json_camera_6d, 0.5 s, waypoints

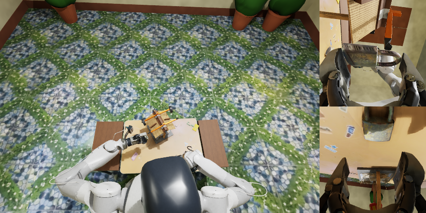R 164 372 1223, -18 22 96, -83 48 -27, 74. L -97 211 1151, 93 -29 21, 0 -58 -81, 80. Camera 1324, 2 -46 -89
{"right": {"position": [0.164, 0.372, 1.223], "rotation": [0.525, 0.846, -0.098, -0.832, 0.485, -0.271], "gripper": 0.074}, "left": {"position": [-0.097, 0.211, 1.151], "rotation": [-0.361, -0.760, 0.540, 0.002, -0.580, -0.815], "gripper": 0.080}}

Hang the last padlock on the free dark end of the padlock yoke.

{"right": {"position": [0.169, 0.403, 1.228], "rotation": [0.461, 0.874, -0.154, -0.876, 0.420, -0.239], "gripper": 0.074}, "left": {"position": [-0.097, 0.211, 1.151], "rotation": [-0.361, -0.760, 0.540, 0.002, -0.580, -0.815], "gripper": 0.058}}
